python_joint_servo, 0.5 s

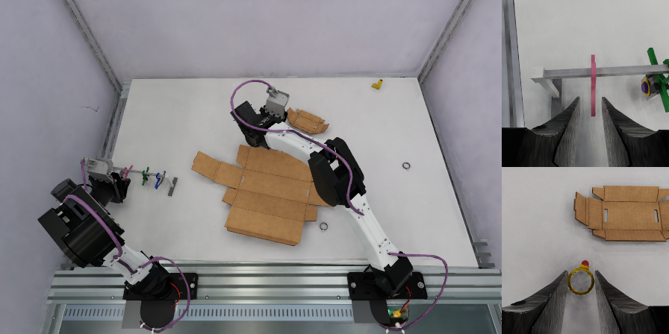R joints 41 143 118 -32 57 52, 508 -33 50, 77 -44 -46, -49 -87 2, 26. L joints 48 92 28 28 56 31, 312 454 47, 92 -23 -33, -24 -97 0, 21. Camera -167 21 946, 50 4 -87, 0 -100 -4
right.servo_j([0.717, 2.490, 2.054, -0.566, 0.988, 0.909])
right.gripper.move(0.026)
left.servo_j([0.831, 1.602, 0.481, 0.495, 0.977, 0.548])
left.gripper.move(0.021)

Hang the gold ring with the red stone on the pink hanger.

right.gripper.move(0.000)
left.servo_j([0.831, 1.602, 0.481, 0.497, 0.973, 0.545])
left.gripper.move(0.000)
